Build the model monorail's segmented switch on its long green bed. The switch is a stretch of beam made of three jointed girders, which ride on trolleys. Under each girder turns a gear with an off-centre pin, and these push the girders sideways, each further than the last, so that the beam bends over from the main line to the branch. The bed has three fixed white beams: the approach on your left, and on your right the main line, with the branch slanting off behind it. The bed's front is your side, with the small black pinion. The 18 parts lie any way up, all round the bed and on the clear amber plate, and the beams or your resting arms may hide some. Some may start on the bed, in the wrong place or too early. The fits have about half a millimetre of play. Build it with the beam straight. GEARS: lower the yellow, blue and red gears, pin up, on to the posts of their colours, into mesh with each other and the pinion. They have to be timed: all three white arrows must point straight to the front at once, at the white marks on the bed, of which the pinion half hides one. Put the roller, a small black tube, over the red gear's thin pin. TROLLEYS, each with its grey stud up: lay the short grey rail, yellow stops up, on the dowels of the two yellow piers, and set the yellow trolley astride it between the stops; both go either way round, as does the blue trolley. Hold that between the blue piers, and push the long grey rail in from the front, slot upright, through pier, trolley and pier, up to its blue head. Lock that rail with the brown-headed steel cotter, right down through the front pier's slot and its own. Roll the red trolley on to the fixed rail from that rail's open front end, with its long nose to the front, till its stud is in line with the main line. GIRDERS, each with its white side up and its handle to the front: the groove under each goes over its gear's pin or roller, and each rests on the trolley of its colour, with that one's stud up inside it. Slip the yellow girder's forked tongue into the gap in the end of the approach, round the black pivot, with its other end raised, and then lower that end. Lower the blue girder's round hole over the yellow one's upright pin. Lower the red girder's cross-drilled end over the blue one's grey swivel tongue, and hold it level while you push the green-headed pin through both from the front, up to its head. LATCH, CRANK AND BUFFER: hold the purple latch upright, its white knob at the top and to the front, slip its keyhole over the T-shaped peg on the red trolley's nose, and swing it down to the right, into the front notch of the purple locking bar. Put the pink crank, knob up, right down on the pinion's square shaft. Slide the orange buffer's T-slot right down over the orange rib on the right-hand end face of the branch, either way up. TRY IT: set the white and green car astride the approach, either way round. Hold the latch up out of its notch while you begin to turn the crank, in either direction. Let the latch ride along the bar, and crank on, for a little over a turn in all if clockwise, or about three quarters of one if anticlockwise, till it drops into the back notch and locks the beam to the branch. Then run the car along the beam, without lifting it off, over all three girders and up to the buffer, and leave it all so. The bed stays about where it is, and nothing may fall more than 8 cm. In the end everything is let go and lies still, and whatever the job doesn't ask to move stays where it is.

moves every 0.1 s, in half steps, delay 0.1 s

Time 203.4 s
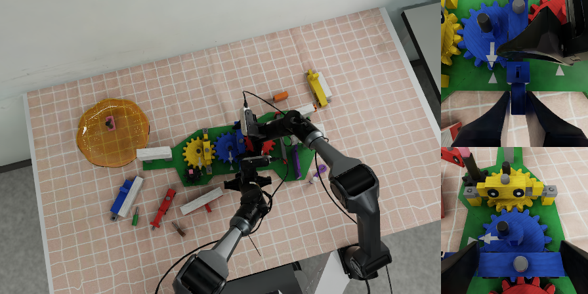C575 R512783329428569494492500600092 L518784305494587550599501510017

L498500506
L498500506
R500492500 L498500506
R501484498 L498500506
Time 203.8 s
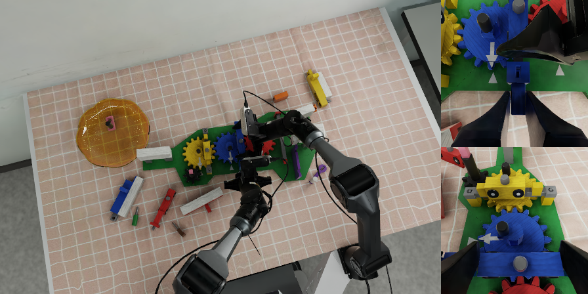C575 R513783329428569494492500600092 L518784305494587549599501510017

R500480500 L498500506
R500476500 L498500506
R499480502 L498500506
R501486504 L498500506
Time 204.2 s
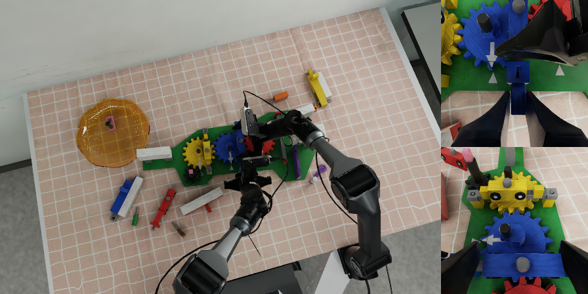C575 R512782328427568493492501600092 L518784305494587549599501510017

R499490496 L498500506
R499490487 L498500506
R500492485 L498500506
R498494485 L498500506
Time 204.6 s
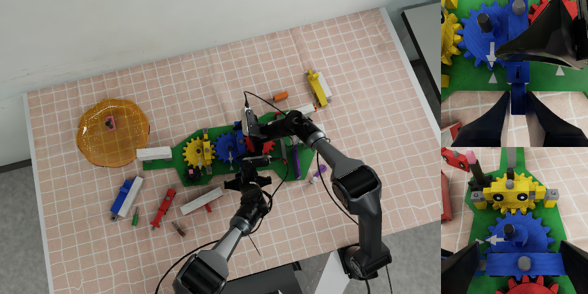C575 R513781327428569493492502600092 L518784305494587549599501510017

R495494486 L498500506
R494494490 L498500506
R494494490 L498500506
R495494488 L498500506
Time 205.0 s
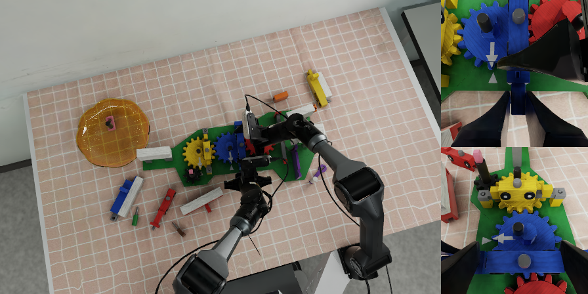C575 R514781324428569492492503600092 L518784305494587549599501510017

R496494493 L498500506
R494494498 L498500506
R493494502 L498500506
R494494500 L498500506
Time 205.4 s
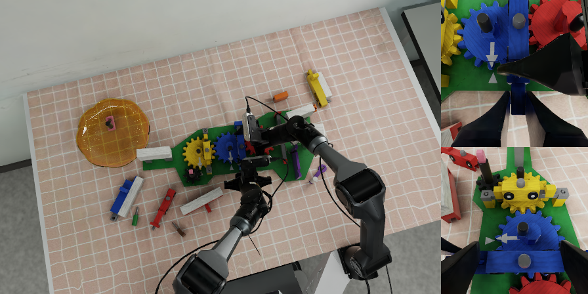C575 R514781323428569493492502600092 L518784305494587549599501510017

R495496503 L498500506
R497498503 L498500506
L498500506
L498500506
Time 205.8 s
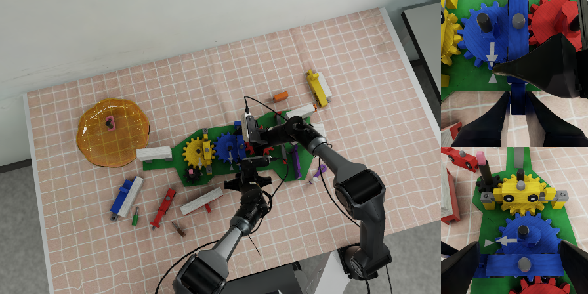C575 R513780323428569494492501600092 L518784305494587549599501510017

L498500506
L498500506
L499500504
L499500502
L499500502500500500518
L499500502500500500518
L500500500500500500513
hold
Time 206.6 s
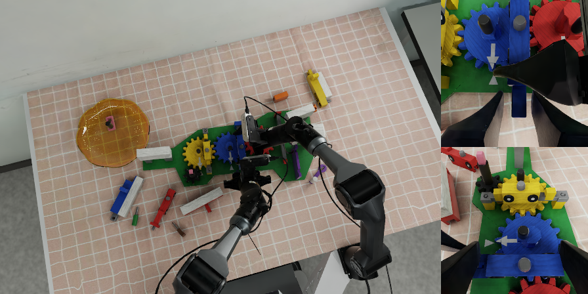C575 R513780323428569494492501600092 L518785305493587549599501511033

L503500497
L503500497
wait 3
L503476482
L504454468499502502500
R514476504 L485430455496516514500
R527452507500502500500 L467418447491528525500
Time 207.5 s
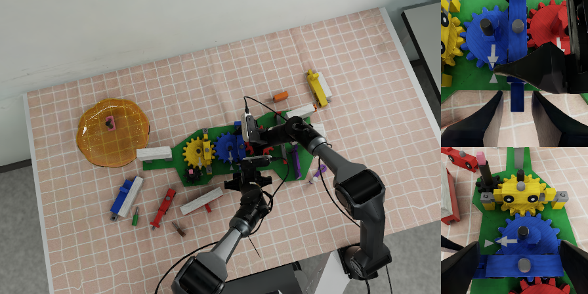C575 R513780323428569494492500600092 L518780304495586550600501509033

R559422510497516497500 L444424446486544538500
R586406513491528494500 L432434444480554542500
R612402506489542489500 L426444443477562546500
R629406498485550488500 L426448443476564543500
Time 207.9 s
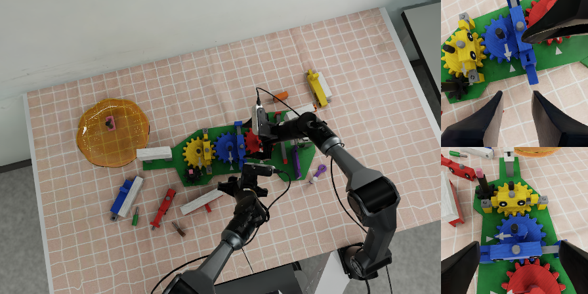C575 R521766326428569502502499600092 L511767296491588546597519483033

R639416486485560488500 L430474444476566541500
R644422481484564490500 L436500447477566539500
R647430471486572492500 L438522452477568539500
R649436464487576494500 L438530452477568537500
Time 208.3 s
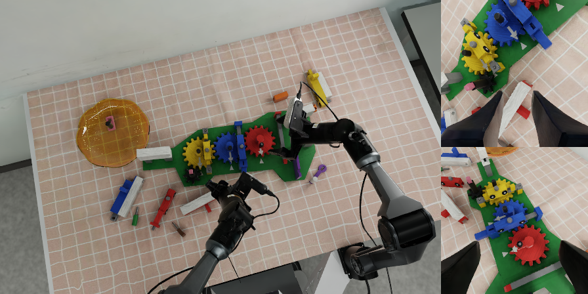C575 R545747323437574522538505592092 L499763287486591539572536441033

R649444455490580497500 L440530453476570535500
R648450451494582500500 L446530454477570531500
R639462446497582503500 L449530453478572529500
R632470442500582506500 L451530452478572527500
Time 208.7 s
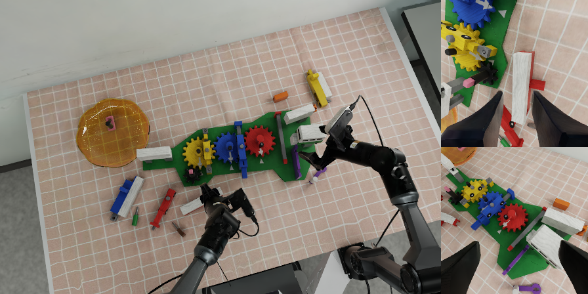C575 R564737315449575542570507571092 L490767281483593533540537416033

R614482446502574507500 L451532450479572525500
R600488451504566509500 L452532448479572525500
R584496458506556508500 L453532446477572523500
R572498464506548508500 L453532444477574523500
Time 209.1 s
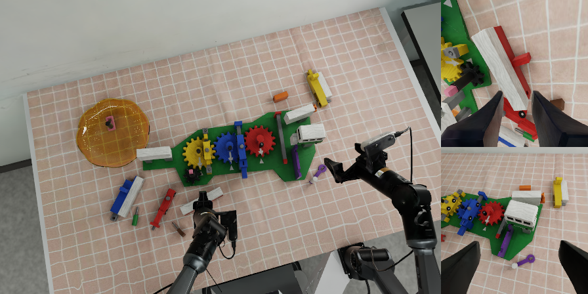C575 R581732306467572561592510539092 L481772273481594528497528404033

R555502471505538505500 L456532442478572519500
R545502479503532505500 L459530443478570519500
R530504489501520502500 L465528447479564515500
R521506498502512501500 L470524450480558513500
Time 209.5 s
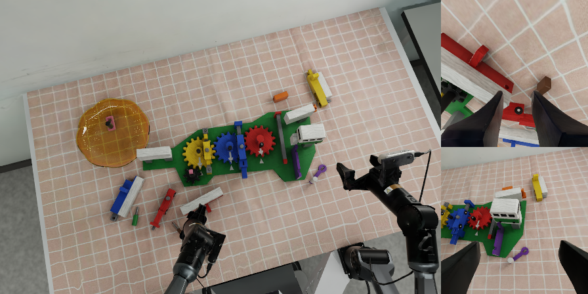C575 R588731301476569568597513521092 L474777265481595524456513411033

R514506502501508498500 L475522456483548510500
R512506503 L477518461486540507500
R509506505 L484516469490530506500
R507504504 L486512474493524504500
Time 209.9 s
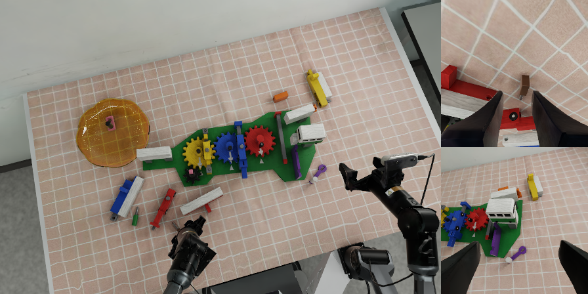C575 R590731301479569569598513517092 L470781258482596520431502428033

R505504503 L493508481495514503500
R504504501 L495504488496506501500
L496502491
L498502493
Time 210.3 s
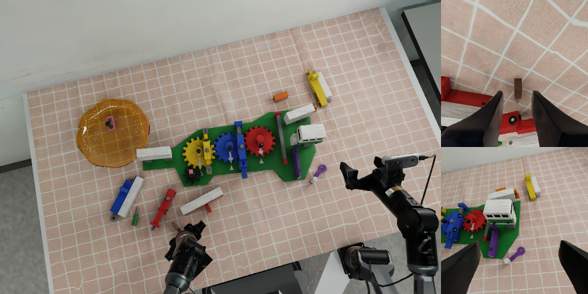C575 R590732301480569570598513516092 L469781257482596519427500432033

L498502493
L498502493
L498502493
L499502496
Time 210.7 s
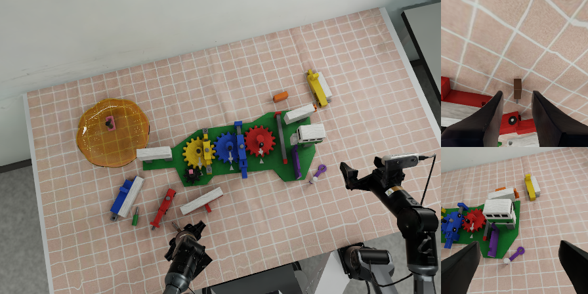C575 R590732301480569569598513516092 L469782256483597519427500432033

hold
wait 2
L491518510498502499500
L482536522497502497500
L484548521
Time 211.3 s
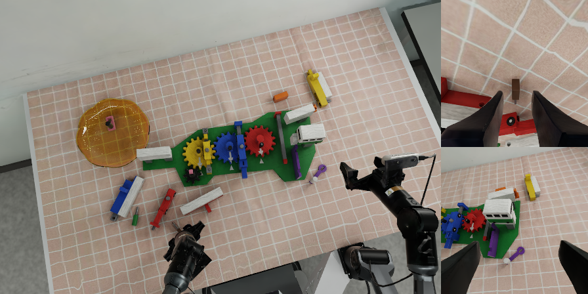C575 R590732301480569569598513516092 L468783257483597518427500431033

L490548516
L494540507
L495532505
L495522503
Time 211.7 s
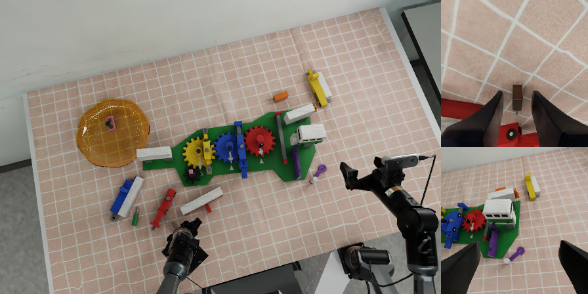C575 R590732301480569569598513516092 L466789259485597518427501432033

L495516503
L498512501
L498510501
L496508499
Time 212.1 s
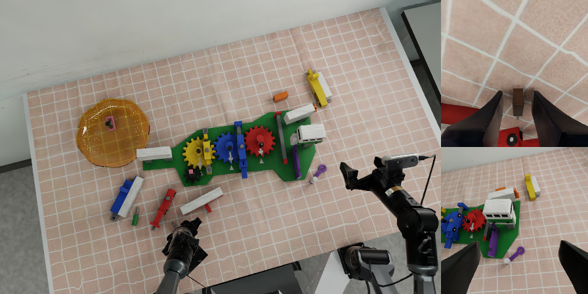C575 R590732301480569569598513516092 L466791259485597518426501432033

L496506499
L496506499
L498506499
L498504499499500502467
L500502500499500502467
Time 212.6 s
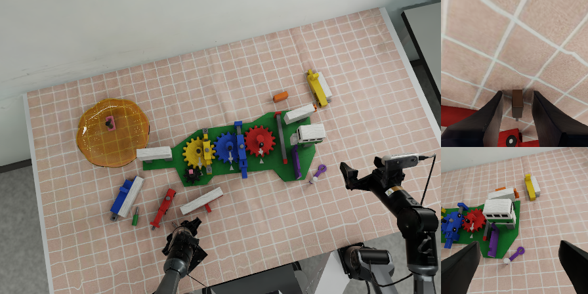C575 R590732301480569569598513516092 L466792259484597517427500432025

L500500500500500500482
L500500500500500500489
L500500500500502500489
L500500500500500500489
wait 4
L500472500
L501444498
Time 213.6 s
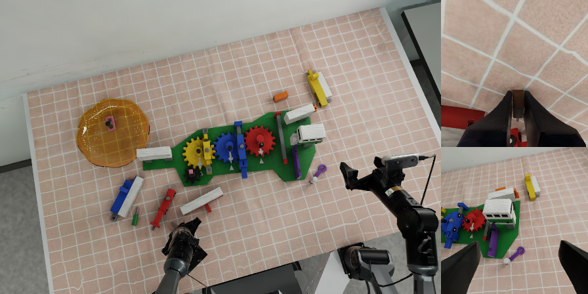C575 R590732301480569569598513516092 L466792259484597517427500432011

L517408515508492494490
L536384528516482486490
L559366535523474475490
L575356535528468466490
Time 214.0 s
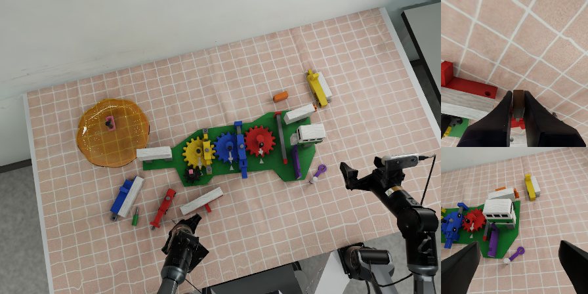C575 R590732301480569569598513516092 L469776264488596524432509428011

L581348522526466459490
L582344510525466455490
L594366505520472449490
L604388505515476444490
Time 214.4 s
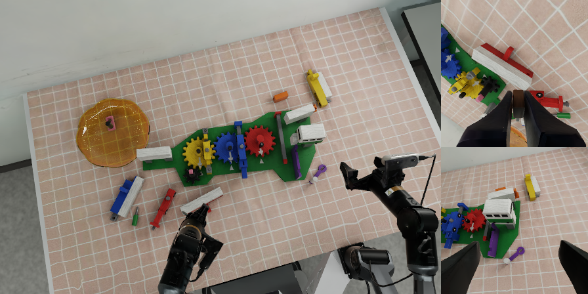C575 R590732301480569569598513516092 L482753267503593536451533420011

L627432528511476437490
L647464548509476428490
L654482567506470423490
L651486576504464422490
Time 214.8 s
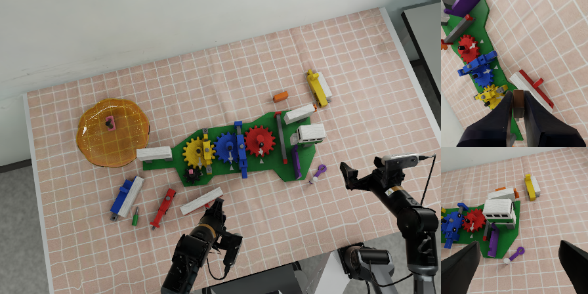C575 R590732301480569569598513516092 L500747272526587542473548417011

L634484578500456423490
L621482580497450427490
L598484582498444431490
L581486584497440433490
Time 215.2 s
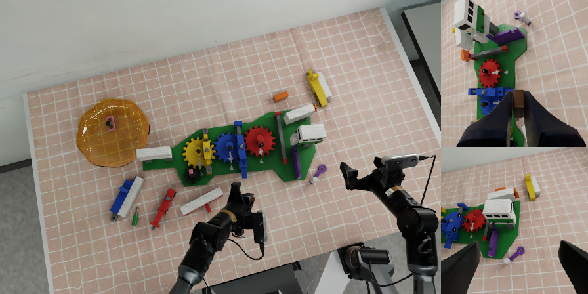C575 R590732301480569569598513516092 L522750285547572551518549414011

L540464604524444450490
L507442620546448467490
L488442615549446474490
L482452599541444470490
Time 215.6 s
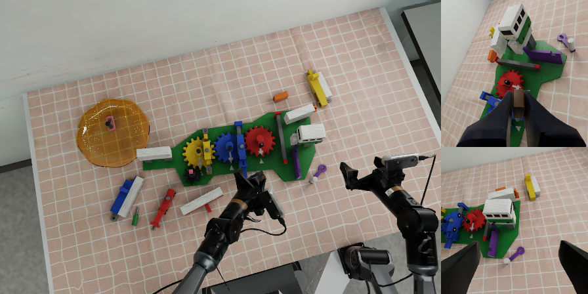C575 R590732301480569569598513516092 L526748299543555571549552430011

L481490571519438462490
L478522550502434453490
L472542534495432449490
L466550526495430449490
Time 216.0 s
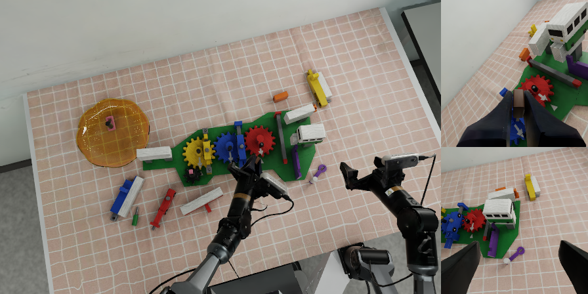C575 R590732301480569569598513516092 L522753311521543588580544460011

L472532519506434446490
L479516515518440443490
L489500511525448445490
L494492507528456450490
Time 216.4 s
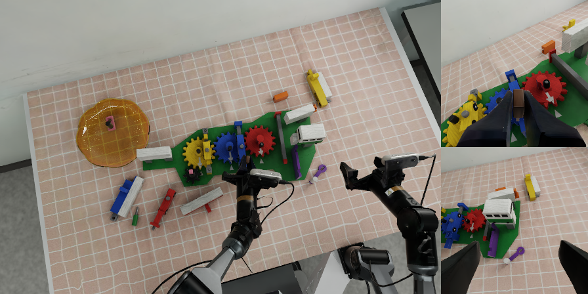C575 R590732301480569569598513516092 L518762313501539592597524489011

L497496503526468459490
L500504500523476469490
L504512501516486479490
L508516502511494489490
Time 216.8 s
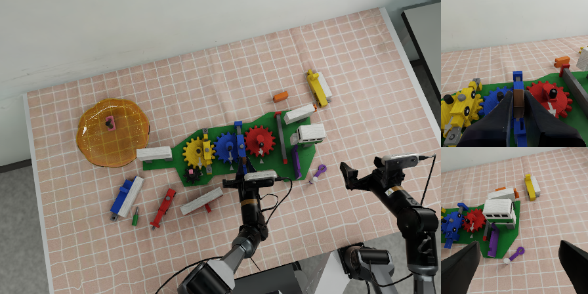C575 R590732301480569569598513516092 L516766313490529595599505509011

L510504503508498492490
L510490503508500494490
L510482503507502496490
L510480503507502496490
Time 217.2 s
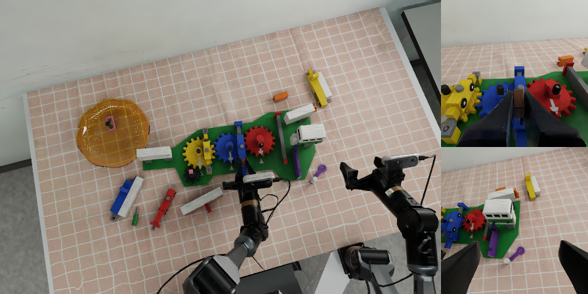C575 R590732301480569569598513516092 L516769313489528595599502511011

L510480503505502497490
L508482502
L508484502
L506484502
L506486502
